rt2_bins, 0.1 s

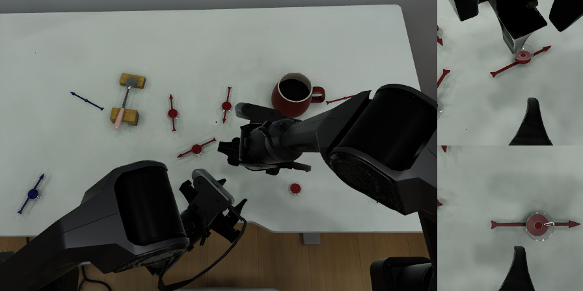R 264 -71 70, 23 -7 -97, -27 -96 1, 51. L 187 -19 71, 57 -60 -56, -72 -69 0, 52. Camera -1 5 855, 35 0 -94, -2 -100 -1

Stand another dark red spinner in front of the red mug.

0 131 129 121 129 126 129 143 128 128 128 128 128 128 121
